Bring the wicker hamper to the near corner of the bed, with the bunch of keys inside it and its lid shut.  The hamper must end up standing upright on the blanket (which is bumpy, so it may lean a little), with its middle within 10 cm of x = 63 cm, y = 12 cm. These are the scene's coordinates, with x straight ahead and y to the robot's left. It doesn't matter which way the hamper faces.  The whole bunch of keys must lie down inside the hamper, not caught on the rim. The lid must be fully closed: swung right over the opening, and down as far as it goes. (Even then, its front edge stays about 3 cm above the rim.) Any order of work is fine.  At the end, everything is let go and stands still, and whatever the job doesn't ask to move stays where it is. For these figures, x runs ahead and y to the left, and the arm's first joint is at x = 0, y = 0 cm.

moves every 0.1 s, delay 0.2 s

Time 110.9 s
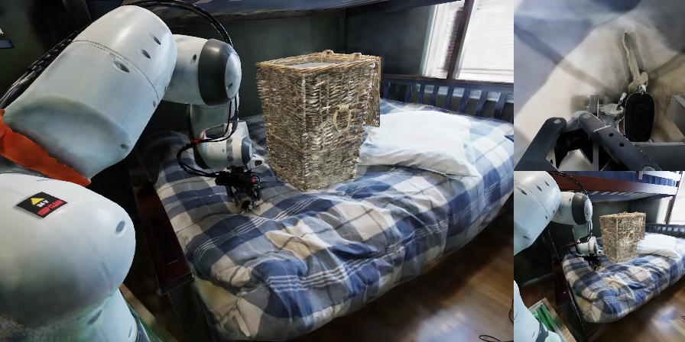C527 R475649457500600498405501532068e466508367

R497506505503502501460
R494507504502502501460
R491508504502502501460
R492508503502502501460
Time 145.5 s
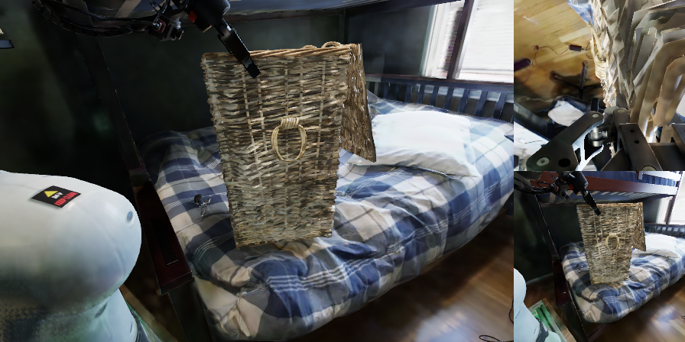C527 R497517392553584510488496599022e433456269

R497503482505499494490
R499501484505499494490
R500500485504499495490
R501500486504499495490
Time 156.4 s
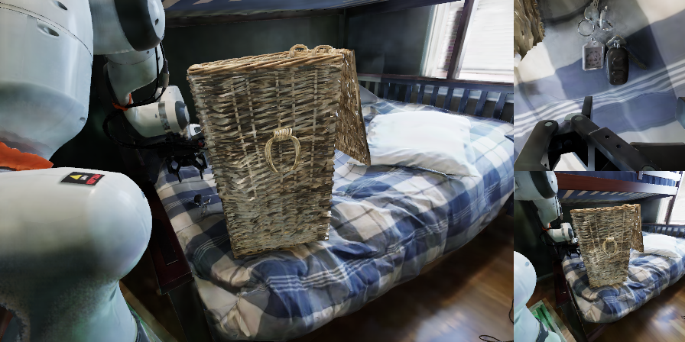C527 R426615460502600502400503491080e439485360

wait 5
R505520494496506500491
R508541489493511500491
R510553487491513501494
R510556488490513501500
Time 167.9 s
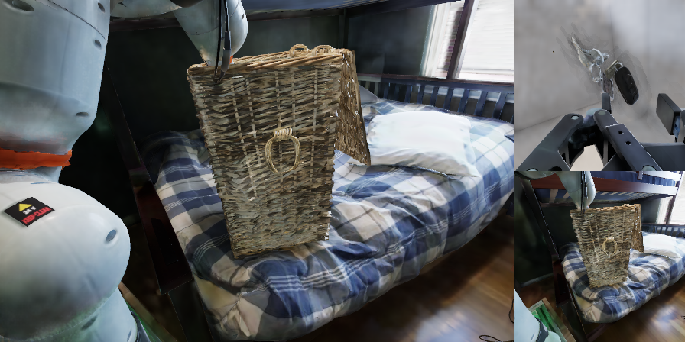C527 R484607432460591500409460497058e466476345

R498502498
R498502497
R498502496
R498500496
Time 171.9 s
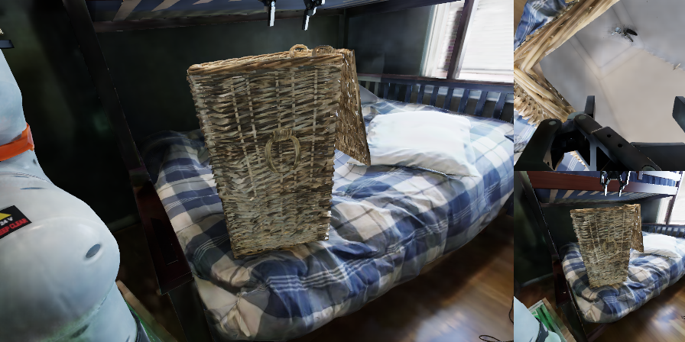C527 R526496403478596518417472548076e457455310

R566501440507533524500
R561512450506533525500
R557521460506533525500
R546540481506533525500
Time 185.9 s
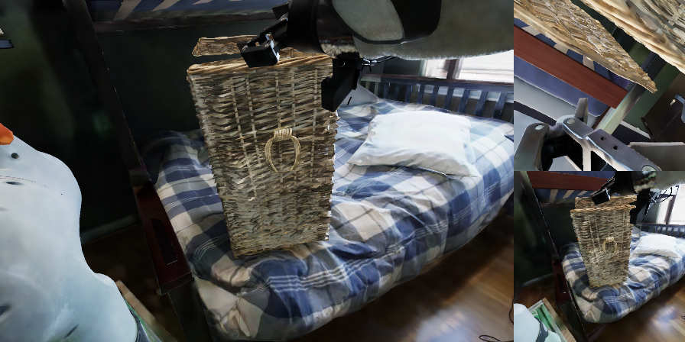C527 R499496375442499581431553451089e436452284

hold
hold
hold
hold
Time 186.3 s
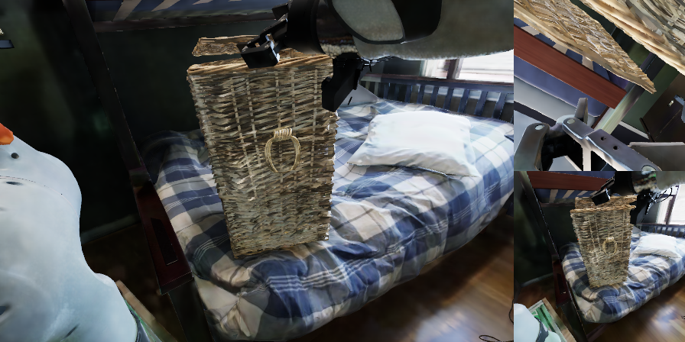C527 R499496375442500581431553451089e436452284

hold
hold
hold
hold
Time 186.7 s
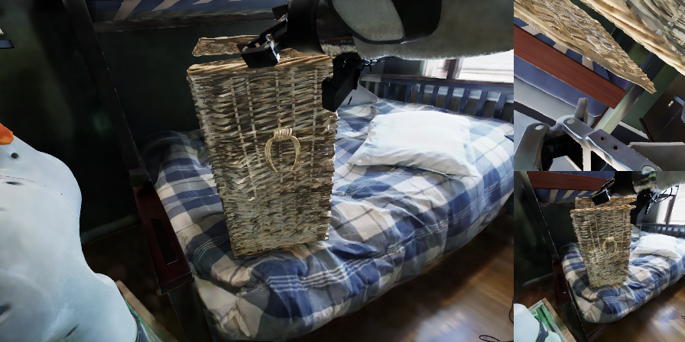C527 R499496375442500581431554451089e436452283

hold
hold
hold
hold
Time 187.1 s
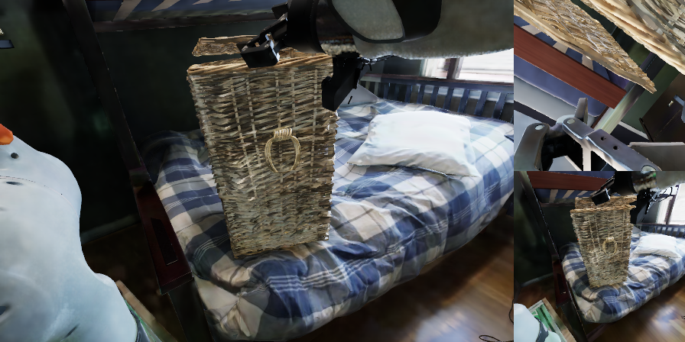C527 R499496375442500581431554451089e436452283

done
